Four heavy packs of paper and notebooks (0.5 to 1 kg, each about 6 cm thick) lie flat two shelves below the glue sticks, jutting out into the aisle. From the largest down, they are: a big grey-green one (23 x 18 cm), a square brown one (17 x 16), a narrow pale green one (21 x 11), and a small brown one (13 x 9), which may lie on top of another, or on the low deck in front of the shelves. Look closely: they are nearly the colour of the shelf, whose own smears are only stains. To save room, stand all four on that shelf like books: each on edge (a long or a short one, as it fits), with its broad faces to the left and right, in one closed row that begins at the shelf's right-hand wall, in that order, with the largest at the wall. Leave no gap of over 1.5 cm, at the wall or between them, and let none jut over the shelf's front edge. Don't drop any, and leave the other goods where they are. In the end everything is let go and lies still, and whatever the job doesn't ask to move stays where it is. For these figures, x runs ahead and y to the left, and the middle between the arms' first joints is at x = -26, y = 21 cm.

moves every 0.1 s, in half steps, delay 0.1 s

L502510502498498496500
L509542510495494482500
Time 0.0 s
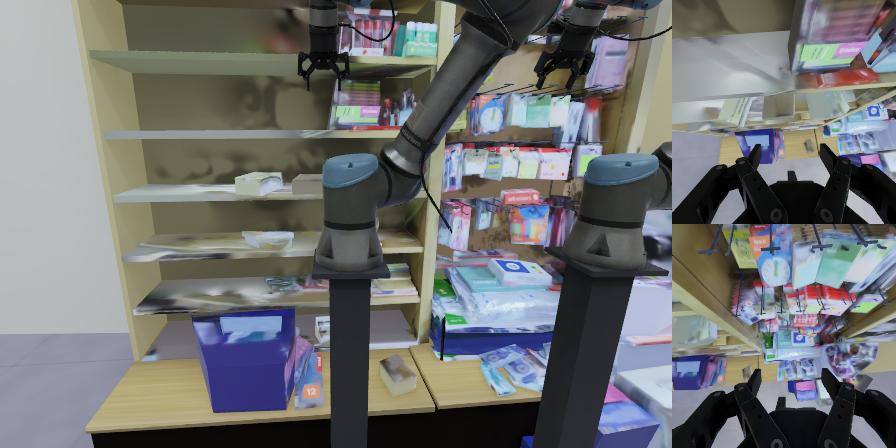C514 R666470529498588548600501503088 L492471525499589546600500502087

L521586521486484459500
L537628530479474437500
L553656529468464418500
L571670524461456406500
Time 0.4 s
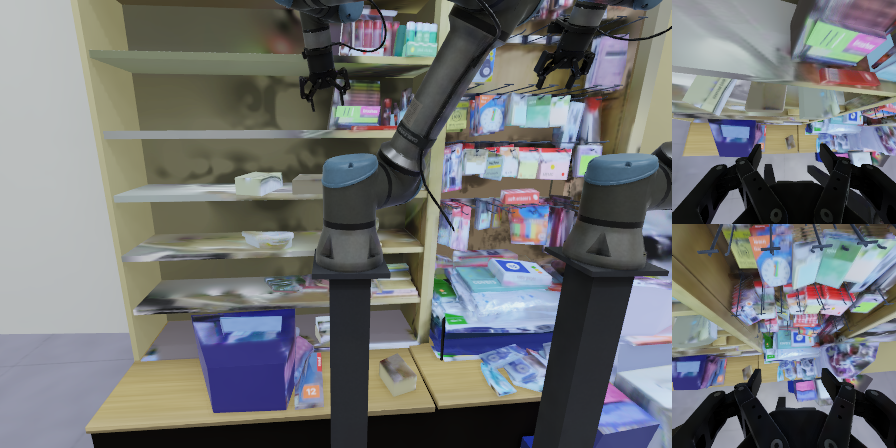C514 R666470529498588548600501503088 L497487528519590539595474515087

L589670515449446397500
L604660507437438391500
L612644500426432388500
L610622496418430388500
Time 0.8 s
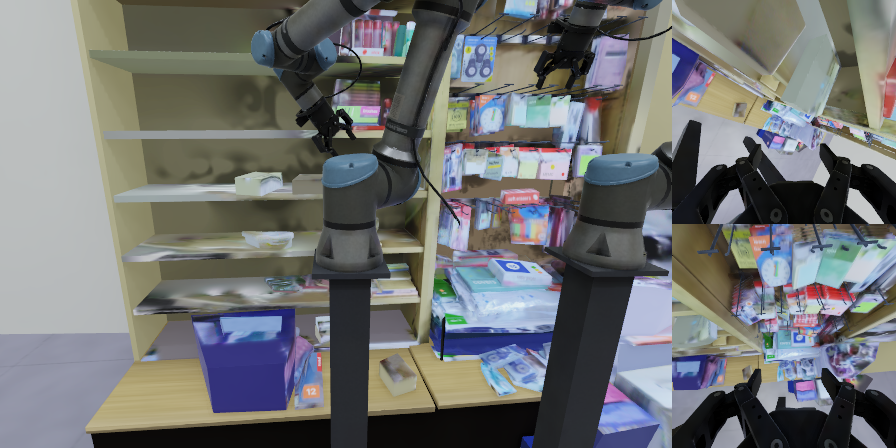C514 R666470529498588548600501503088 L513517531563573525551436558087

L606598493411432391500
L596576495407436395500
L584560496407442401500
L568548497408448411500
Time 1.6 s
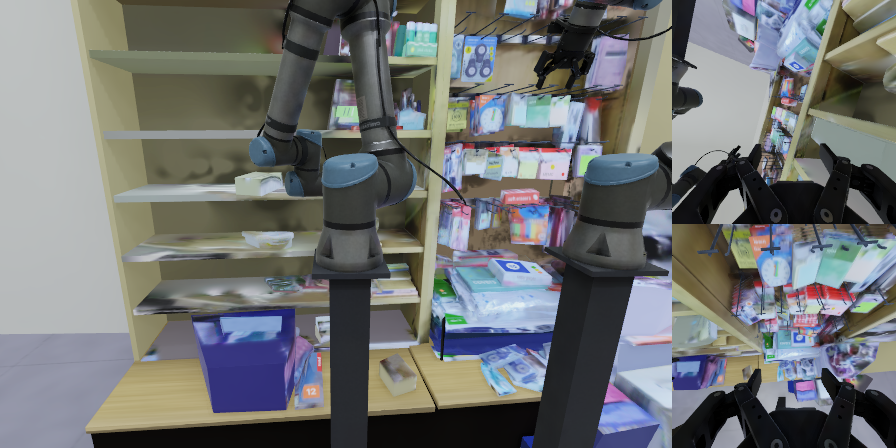C514 R666470529498588548600501503088 L542541530590507543457533584087

L506506500487494487500
hold
hold
hold
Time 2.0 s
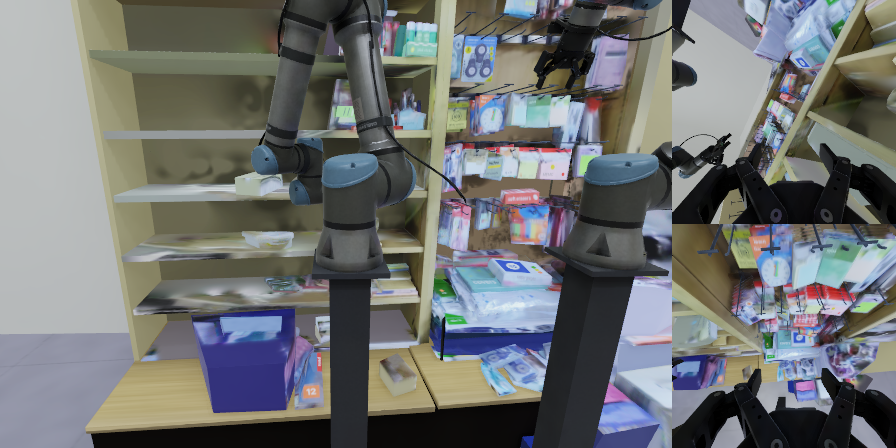C514 R666470529498588548600501503088 L544543530588504547457545578087

hold
L504500508494490496500
L505502516488478493500
L509502524483468489500
L509502526483466487500
L511502529483464483500
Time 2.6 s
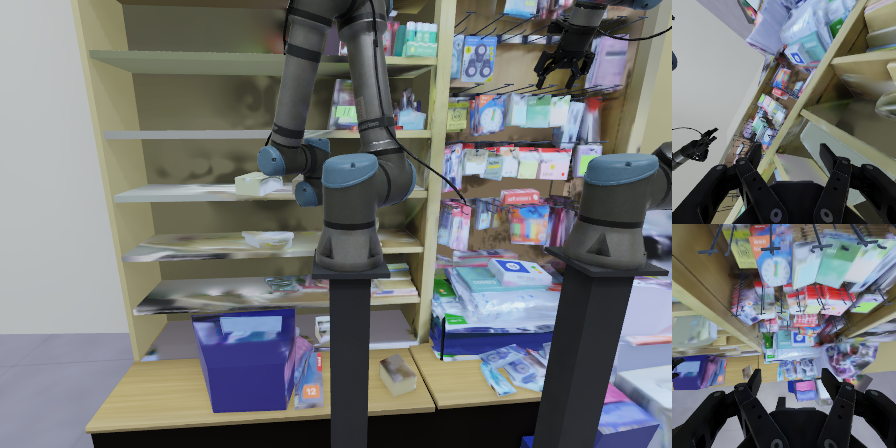C514 R666470529498588548600501503088 L545543533581504558449552568087

L511502527483464483500
L511502527483464483500
L509500526485466483500
L509500524487468481500
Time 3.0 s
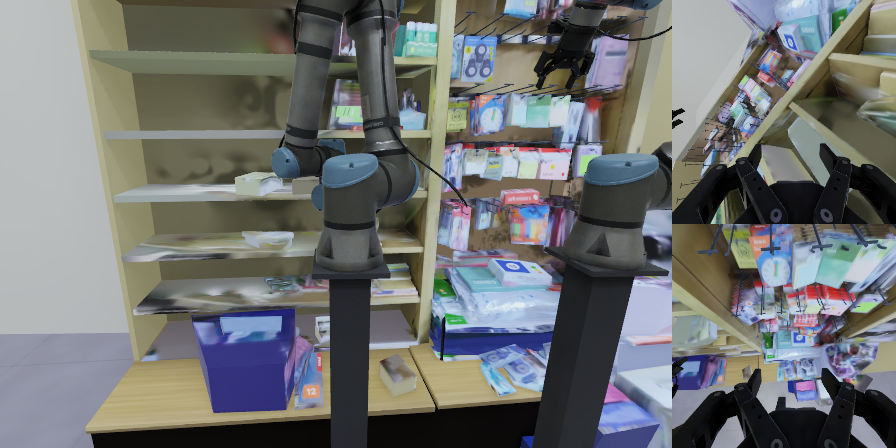C514 R666470529498588548600501503088 L547543538566503575442565549087

L507500524487468479500
L507502522489468477500
L507502522489468477500
L507502518491470478500
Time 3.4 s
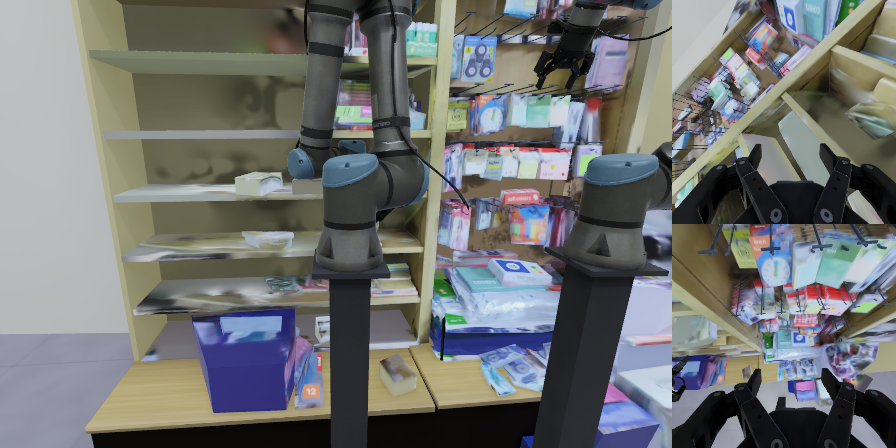C514 R666470529498588548600501503088 L548544542550502587443575532087

L505502518491470478500
L503502518493470476500
L503500520495470476500
L503502520495472476500
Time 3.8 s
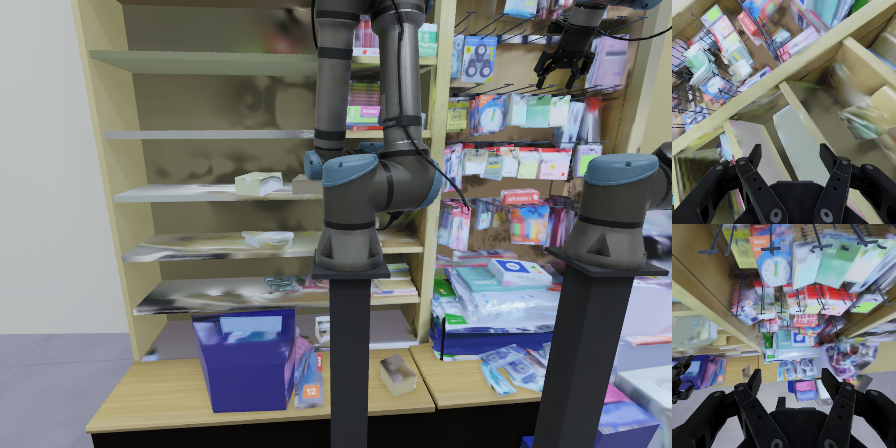C514 R666470529498588548600501503088 L549544545532500595450585517087

L505502518497472476500
L505504516497472474500
L505502516497472474500
L503502516499472476500
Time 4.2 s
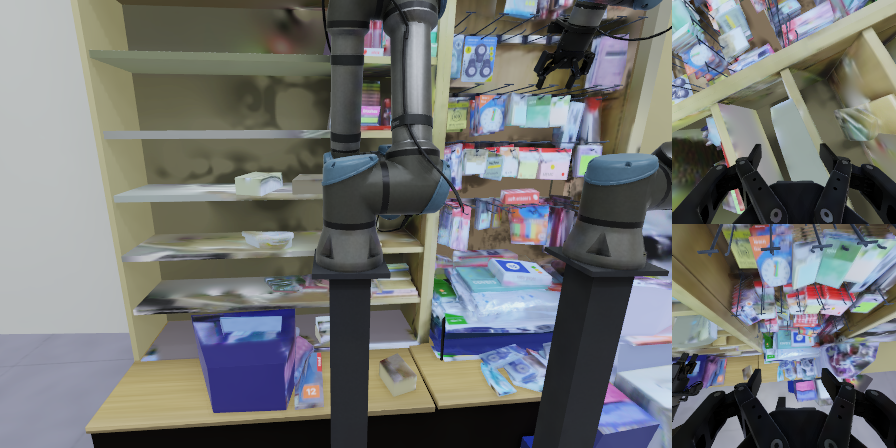C514 R666470529498588548600501503088 L549544549515498599462592507087

L503502516499470476500
L503504514501470476500
L503504514501470476500
L503506512501470478500
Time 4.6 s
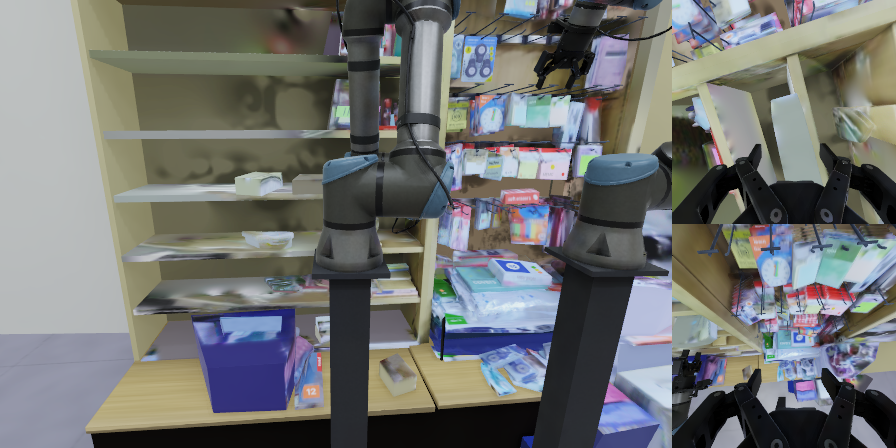C514 R666470529498588548600501503088 L550544552495497600476597502087

L503504514501470478500
L503504514503470478500
L503504514503470476500
L501504514503470478500
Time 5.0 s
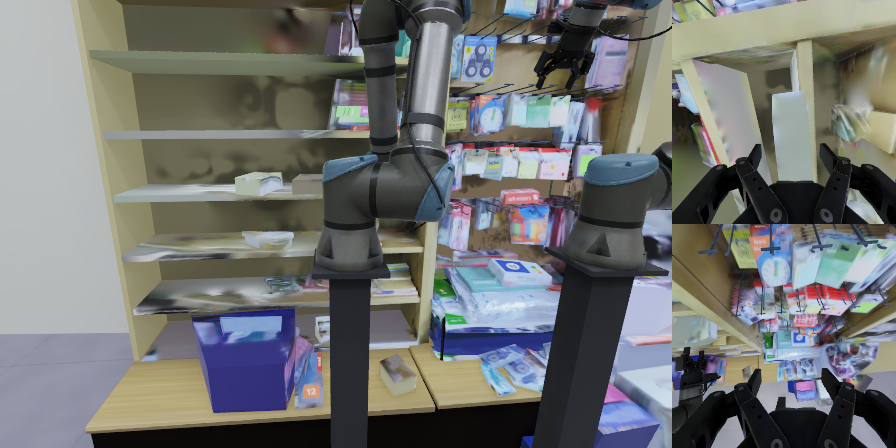C514 R666470529498588548600501503088 L550545554476498597489599500087

L501502516501472480500
L495504520501482490500
L493502522500494496500
L489504521
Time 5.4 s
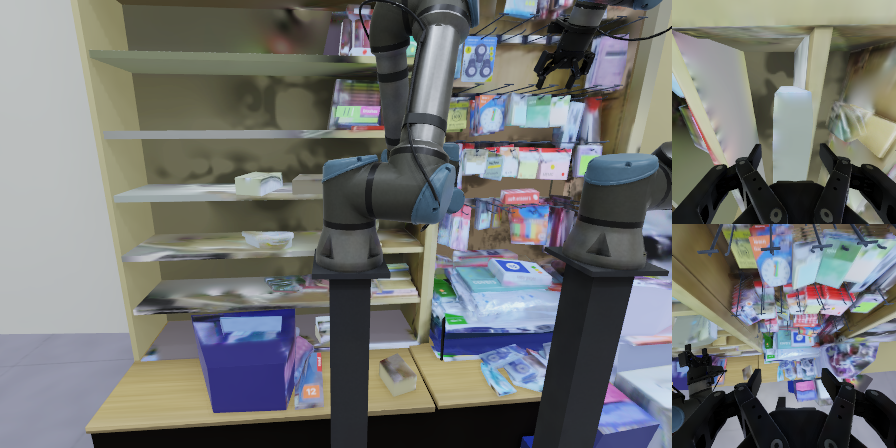C514 R666470529498588548600501503088 L550545557462500592500600500087

L491500522
L493502520
L493502518
L493502516
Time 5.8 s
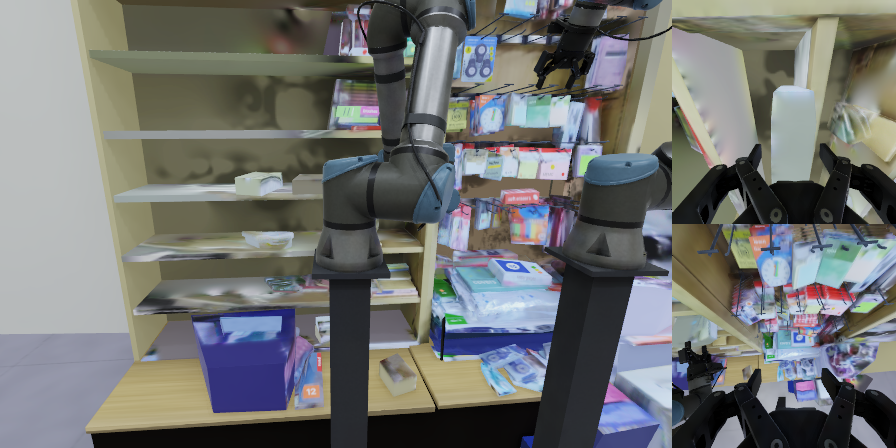C514 R666470529498588548600501503088 L549545561462500593500600500087

L493502514
L493502514
L493502512
L493502512
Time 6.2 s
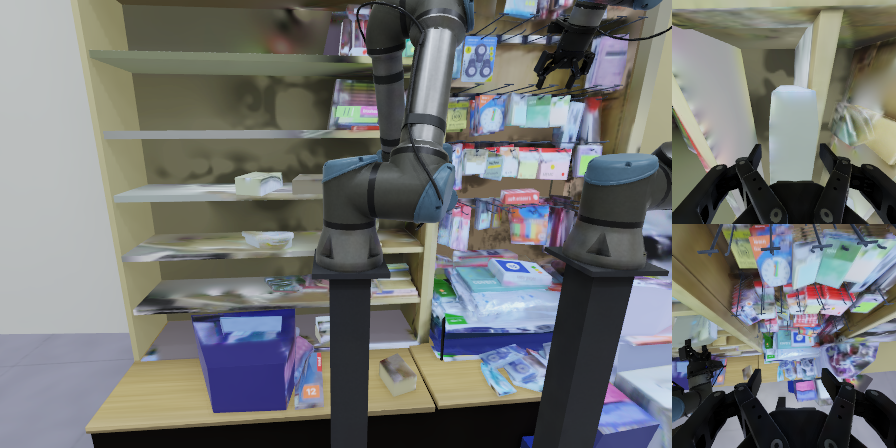C514 R666470529498588548600501503088 L548545563462500593500600500087

L496502510
L496502510
L496502508
L496502508
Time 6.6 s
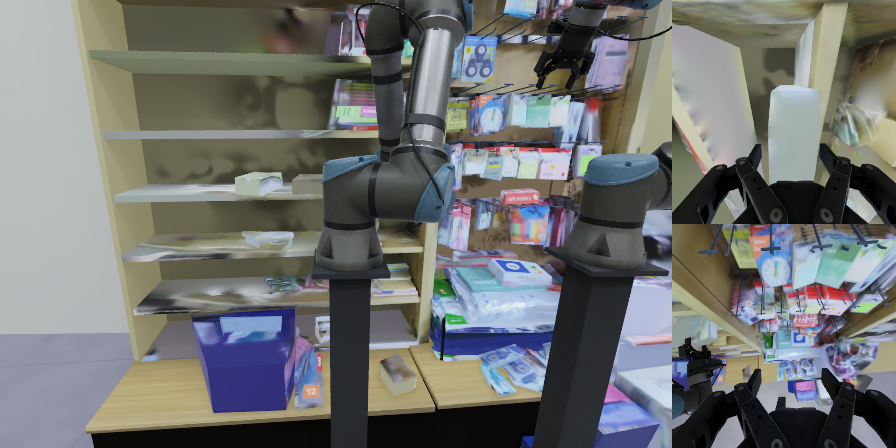C514 R666470529498588548600501503088 L547545564462500593500600500087

L498502508
L498502508
L498502504
L498502502500498500460
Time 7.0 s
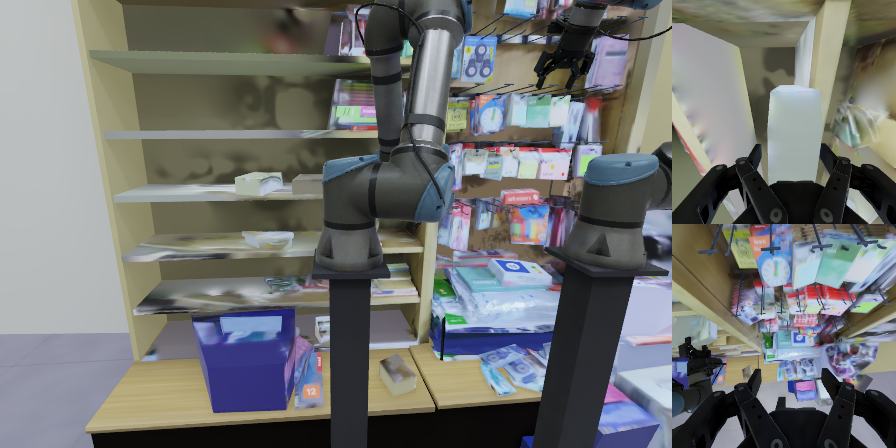C514 R666470529498588548600501503088 L547545566462500593500600500087

L498502502500498500460
L500502502500500500460
L500500500498500500460
L500500500500500500460
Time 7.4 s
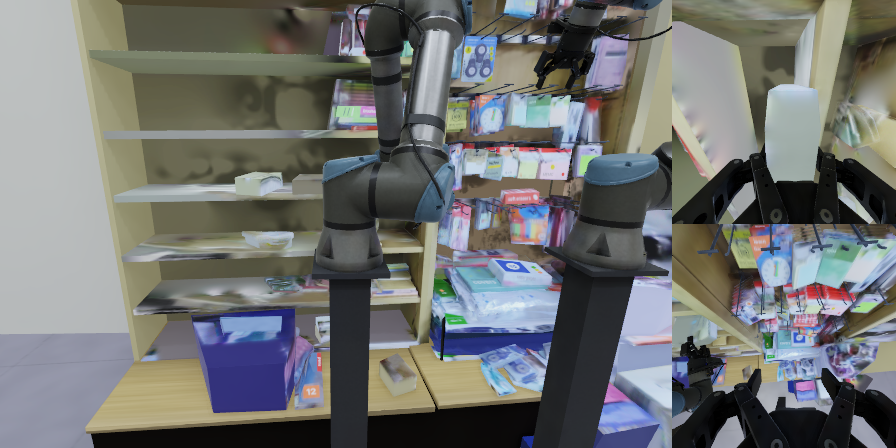C514 R666470529498588548600501503088 L547545566462500592500600500063

L498498500500500500460
L500500500500500500460
hold
hold
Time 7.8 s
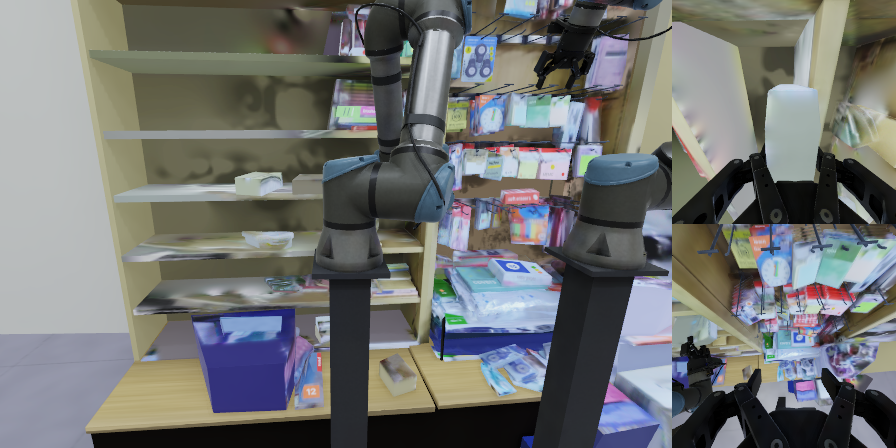C514 R666470529498588548600501503088 L546545566462500592500600500063

hold
hold
L500490500
L500482500
L500484500
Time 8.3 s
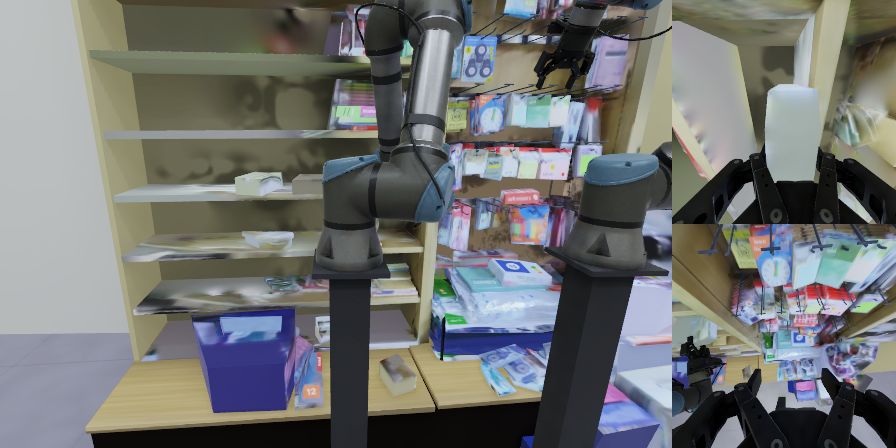C514 R666470529498588548600501503088 L546545566462500592500600499063

L500492502
hold
hold
L498502500500514500490
L496504500500526500490
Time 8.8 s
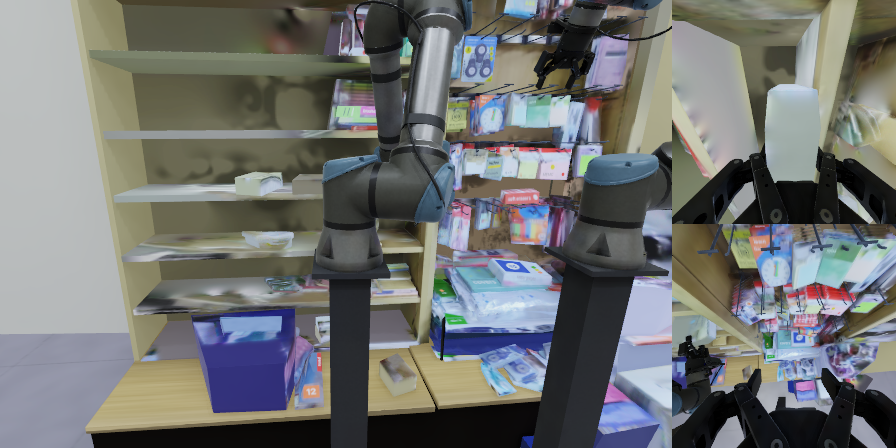C514 R666470529498588548600501503088 L546543566463500593500600499063

L494506498500530500490
L498502500500522500490
L504492496499512512490
L510478495499504526490
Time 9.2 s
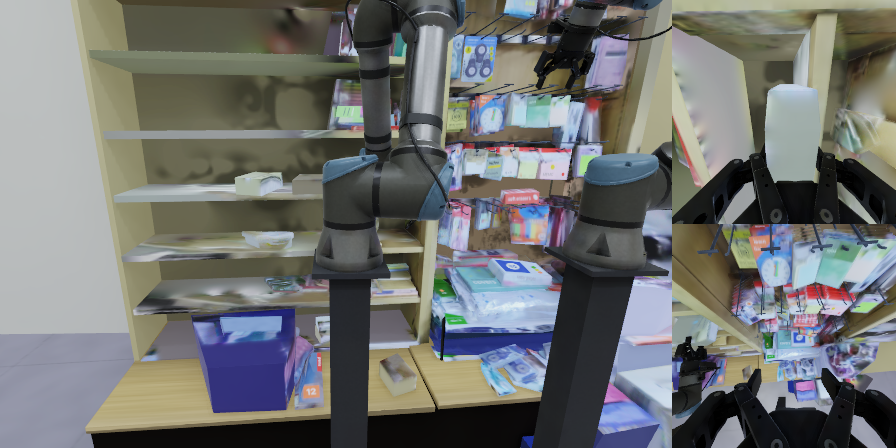C514 R666470529498588548600501503088 L546544565477501597499600499063

L517474489498500534490
L519476483498500532490
L515482485499500524490
L513484481499500522490
